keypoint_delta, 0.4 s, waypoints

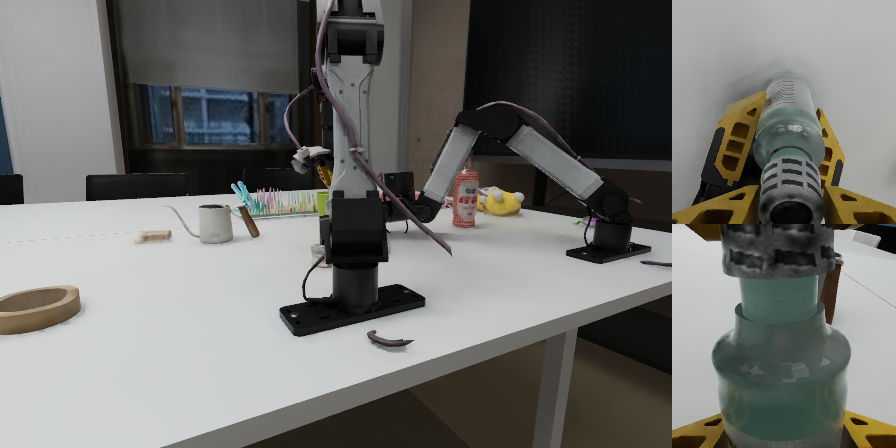R -4 169 872, -97 8 -23, -24 -19 95, 39. L -4 86 856, -1 98 20, -53 -18 83, 26. Camera 219, 0 21 98, 100 0 0

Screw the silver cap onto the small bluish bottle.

R500499499498498508502501488 L497508499505502491494498509
